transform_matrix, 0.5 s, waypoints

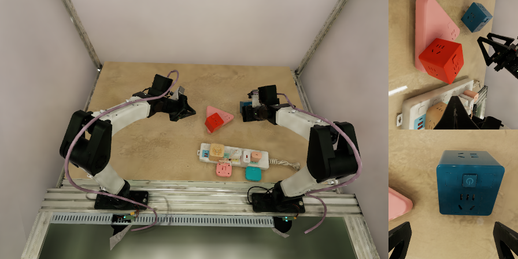R 384 -230 83, 57 10 -81, 19 -98 1, 74. L 328 34 154, 20 -79 -58, 7 -58 81, 0. Camera -157 41 838, 51 -1 -86, 1 -100 2
right matrix: 0.797 0.186 0.575 0.384 0.156 -0.982 0.102 -0.230 0.584 0.009 -0.812 0.083; gripper: 0.074
left matrix: 0.977 0.069 0.201 0.328 0.203 -0.583 -0.787 0.034 0.063 0.809 -0.584 0.154; gripper: 0.000

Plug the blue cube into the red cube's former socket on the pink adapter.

right matrix: 0.737 0.152 0.659 0.397 0.104 -0.988 0.111 -0.245 0.668 -0.013 -0.744 0.086; gripper: 0.075
